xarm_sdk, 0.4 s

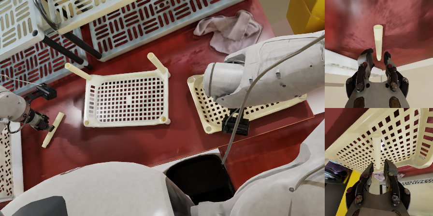R 293 -274 66, 17 -8 -98, 43 90 0, 29. L 394 392 46, -13 13 -98, -69 -72 0, 28. Camera 72 -231 862, 28 22 -93, -25 -92 -29
right.set_servo_cartesian([292.6, -274.1, 66.0, 179.8, 10.9, 154.2])
right.set_gripper_position(202)
left.set_servo_cartesian([393.8, 392.4, 46.5, -180.0, 10.6, -43.7])
left.set_gripper_position(198)

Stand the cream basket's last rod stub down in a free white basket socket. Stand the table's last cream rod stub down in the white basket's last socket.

right.set_servo_cartesian([291.2, -276.7, 46.8, 179.8, 10.9, 154.2])
right.set_gripper_position(206)
left.set_servo_cartesian([393.1, 391.3, 28.2, -179.6, 10.9, -43.6])
left.set_gripper_position(207)
